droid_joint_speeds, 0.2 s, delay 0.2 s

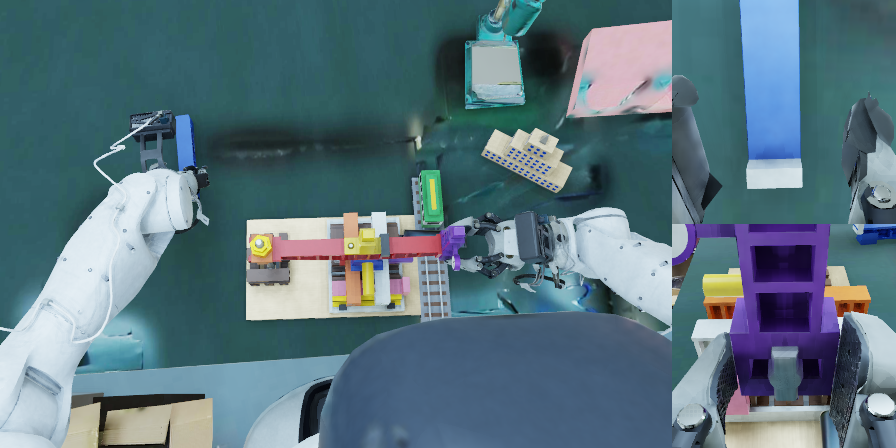R joints -36 -39 -2 -65 -72 -42 -67, 362 -142 155, 6 100 2, 100 -6 -1, 43. L joints 41 -50 -29 -74 22 30 -41, 544 297 63, 50 3 -86, 7 -100 0, 58. Camera 170 52 1050, 26 -2 -97, -7 -100 0

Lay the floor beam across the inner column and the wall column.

[0.00, 0.00, 0.00, 0.00, 0.00, 0.00, 0.00, 1.00, -0.03, -0.20, 0.02, 0.38, 0.02, -0.17, 0.11, 0.53]
